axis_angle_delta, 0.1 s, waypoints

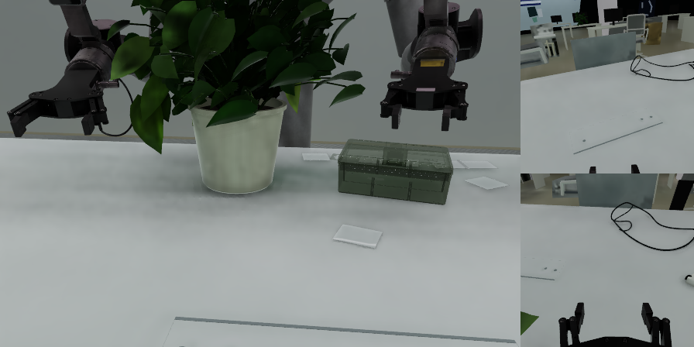R 566 -236 133, 95 14 -27, 14 -99 -2, 71. L 550 182 148, 90 -30 -31, -33 -94 -5, 45. Camera 1047 41 245, -94 -7 -32, -8 100 1

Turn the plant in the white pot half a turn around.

left position: -1.0 -2.9 0.5; rotation: 0.29 0.14 -0.95 6.7; gripper: 4.4
